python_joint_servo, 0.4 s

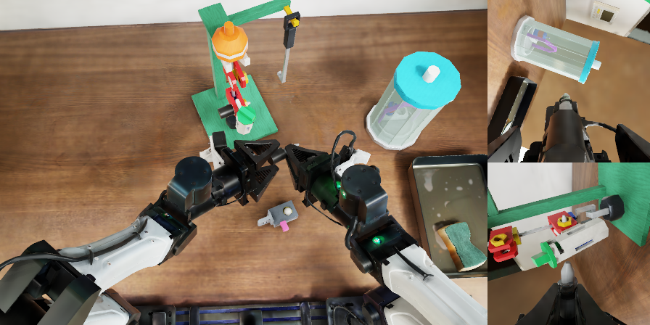R joints 24 55 16 21 -9 99, 291 -87 187, 80 53 -29, -35 0 -94, 12. L joints -40 83 28 44 20 -103, 278 -52 195, 50 -84 -19, 36 0 93, 65. Camera -1 5 890, 36 0 -93, -4 -100 -1
right.servo_j([0.423, 0.960, 0.287, 0.366, -0.152, 1.733])
right.gripper.move(0.012)
left.servo_j([-0.691, 1.448, 0.483, 0.769, 0.346, -1.789])
left.gripper.move(0.065)

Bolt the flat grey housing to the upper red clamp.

right.gripper.move(0.000)
left.servo_j([-0.691, 1.452, 0.484, 0.772, 0.345, -1.790])
left.gripper.move(0.062)
